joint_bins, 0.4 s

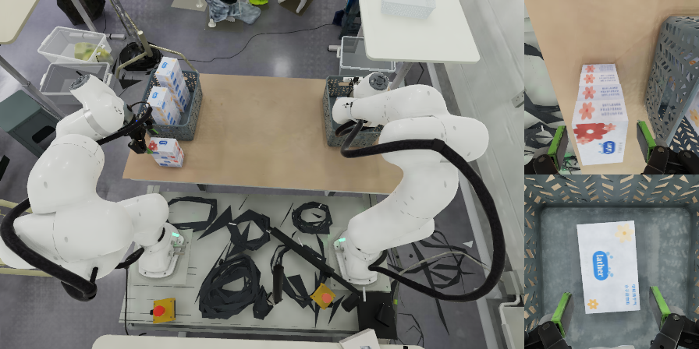R joints 13 9 -9 -138 6 167 -6, 588 -383 35, 36 3 -93, 9 -100 0, 81. L joints 20 -37 -7 -157 -21 114 -63, 323 423 138, -1 -27 -96, 100 -4 1, 76. Camera -221 -24 1069, 42 2 -91, 4 -100 0

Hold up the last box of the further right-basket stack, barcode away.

125 134 131 128 133 134 124 255 129 126 129 135 130 119 126 255
